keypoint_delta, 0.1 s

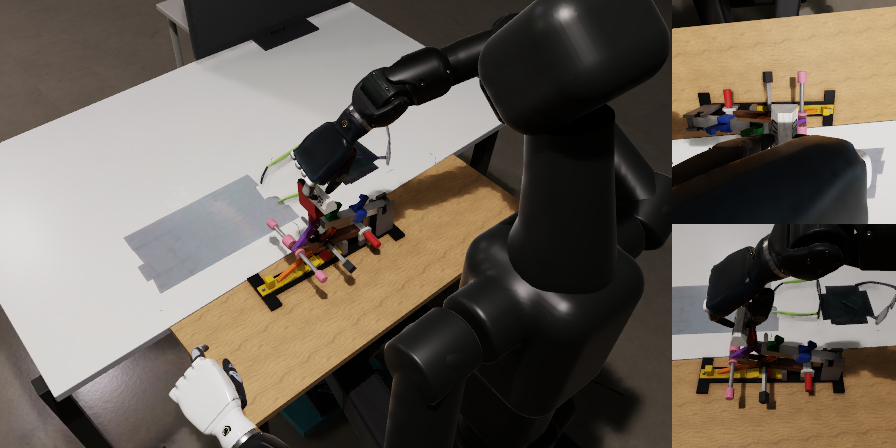R -24 809 812, 3 100 -6, -82 -1 -57, 17, tips -31 88 169, -32 131 176, -33 99 117, -52 101 114, -69 103 109. L -191 892 533, -13 49 86, -73 -64 25, 30, tips -7 86 173, -7 137 185, 6 98 122, 25 101 123, 44 103 122. Camera 1054, 0 74 68, 100 0 0

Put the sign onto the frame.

R498499502490500482518500501t500500500i500500500m500500500 L500500500497497501504502499t500501500i500499500
